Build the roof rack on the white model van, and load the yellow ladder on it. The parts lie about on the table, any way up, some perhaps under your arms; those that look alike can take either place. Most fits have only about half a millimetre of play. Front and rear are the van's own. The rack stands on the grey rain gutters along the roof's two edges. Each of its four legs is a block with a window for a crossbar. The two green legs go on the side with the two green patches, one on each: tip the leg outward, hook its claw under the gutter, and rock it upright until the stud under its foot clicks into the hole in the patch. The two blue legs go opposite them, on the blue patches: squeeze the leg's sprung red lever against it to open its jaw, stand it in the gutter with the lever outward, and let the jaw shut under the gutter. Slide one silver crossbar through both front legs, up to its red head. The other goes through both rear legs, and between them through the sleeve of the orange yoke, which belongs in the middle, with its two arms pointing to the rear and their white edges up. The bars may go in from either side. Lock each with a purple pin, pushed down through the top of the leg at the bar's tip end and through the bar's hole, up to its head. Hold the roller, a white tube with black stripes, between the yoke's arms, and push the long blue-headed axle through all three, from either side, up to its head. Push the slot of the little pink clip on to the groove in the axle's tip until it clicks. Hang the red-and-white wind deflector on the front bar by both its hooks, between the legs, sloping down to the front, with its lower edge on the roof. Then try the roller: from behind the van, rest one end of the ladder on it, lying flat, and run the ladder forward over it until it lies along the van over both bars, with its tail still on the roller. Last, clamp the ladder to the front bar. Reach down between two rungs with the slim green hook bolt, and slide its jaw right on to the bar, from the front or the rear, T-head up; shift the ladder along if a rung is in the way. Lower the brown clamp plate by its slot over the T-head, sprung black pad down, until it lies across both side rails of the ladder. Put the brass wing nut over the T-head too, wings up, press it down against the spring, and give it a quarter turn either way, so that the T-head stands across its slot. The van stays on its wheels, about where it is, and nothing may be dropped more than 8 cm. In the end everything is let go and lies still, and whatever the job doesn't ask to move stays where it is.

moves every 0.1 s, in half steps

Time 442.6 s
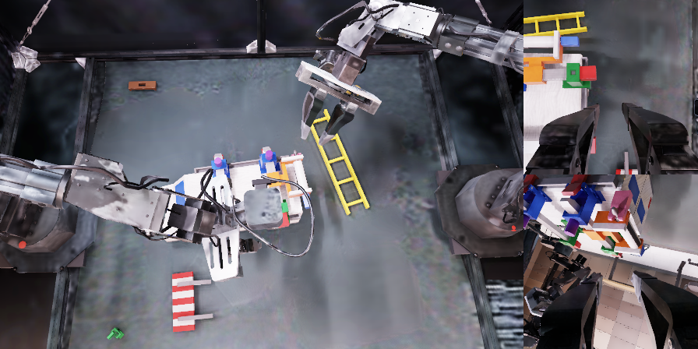C571 R526655320458567439590537478026 L500659277554584501486507599025

R507518487519498523500 L436540441495506519500
R507516487519498523500 L432544448497504522500
R507516489519498523500 L429546454499504522500
R507518489519496523500 L430548458499504522500
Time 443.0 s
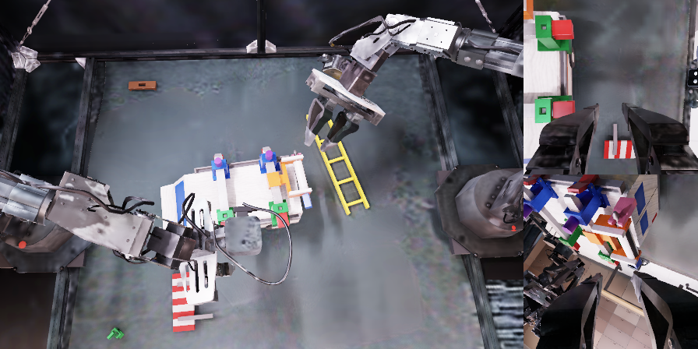C571 R527657318449567446584552485026 L489665269544590498488508599025

R505518489519496523500 L427552461500504525500
R507518489517496523500 L426552467502504525500
R507520487517498523500 L425552471502504525500
R507520487517498523500 L424554475504504526500
